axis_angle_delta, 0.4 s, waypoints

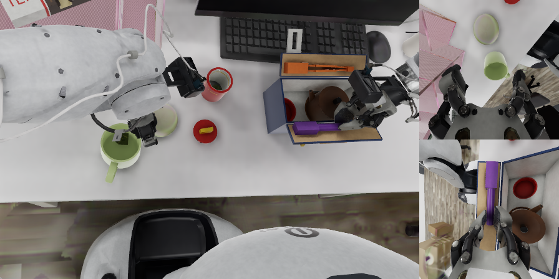R 343 -294 135, -38 61 -70, 91 9 -41, 15. L 347 148 141, 5 -11 -99, -93 -38 0, 102. Camera 151 189 851, 20 -24 -95, -4 -97 24

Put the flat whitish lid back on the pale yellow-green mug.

right gripper: 1.1
left position: 1.2 -2.8 -4.2; rotation: -0.87 -0.11 -0.48 1.9; gripper: 10.2
